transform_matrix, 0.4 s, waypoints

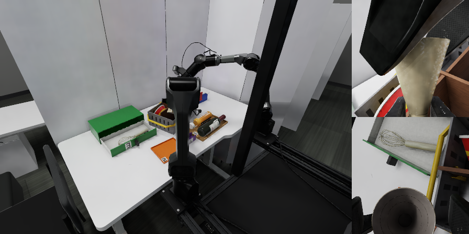R 386 26 249, 20 74 -65, 41 -66 -63, 65. L 362 50 211, 85 -40 -34, -49 -84 -24, 18. Camera -306 599 662, 64 -55 -54, -65 -76 0
right matrix: 0.889 0.414 0.196 0.386 0.145 -0.660 0.738 0.026 0.435 -0.627 -0.646 0.249; gripper: 0.065
left matrix: 0.190 -0.488 0.852 0.362 -0.371 -0.839 -0.398 0.050 0.909 -0.241 -0.341 0.211; gripper: 0.018

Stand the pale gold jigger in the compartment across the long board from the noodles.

right matrix: 0.892 0.409 0.193 0.387 0.141 -0.657 0.741 0.026 0.430 -0.634 -0.643 0.249; gripper: 0.023
left matrix: 0.190 -0.488 0.852 0.362 -0.372 -0.839 -0.398 0.050 0.909 -0.241 -0.340 0.211; gripper: 0.000
